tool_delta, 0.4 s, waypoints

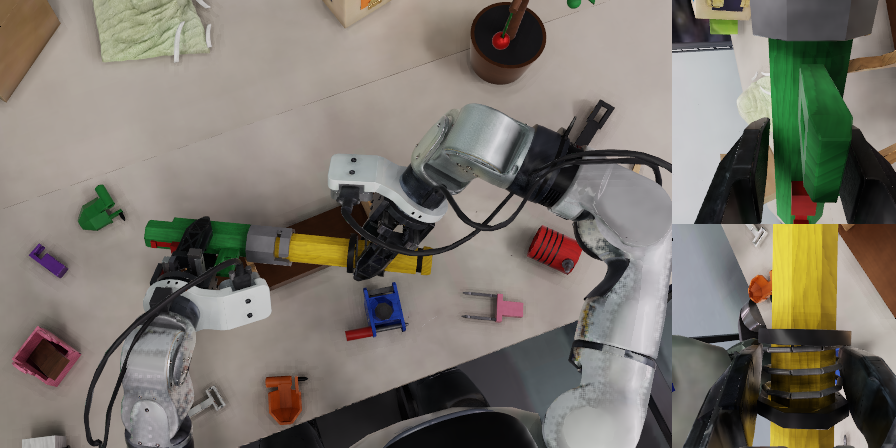R 33 781 202, -49 76 -43, 11 54 83, 42. L -140 789 227, 13 53 84, 1 85 -53, 30. Camera 940, 0 96 30, 100 0 0

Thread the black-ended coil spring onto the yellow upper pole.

R513499505500500500494 L500500500500500500470
